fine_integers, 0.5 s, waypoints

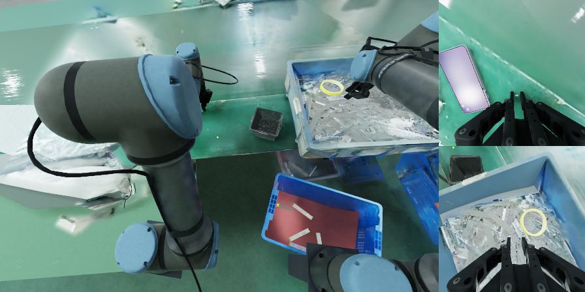R 614 -342 137, 14 26 -96, 96 -27 7, 29. L 580 243 13, 0 0 -100, 73 -69 1, 18. Camera 27 32 775, 44 12 -89, 13 -99 -7
61390,-34239,13672,-23751,-18255,-4086,2868,57998,24336,1294,28798,12412,28,1794

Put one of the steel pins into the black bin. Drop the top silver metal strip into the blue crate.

54662,-33550,12571,-21004,-23352,122,2810,57999,24336,1294,28798,12412,28,1786
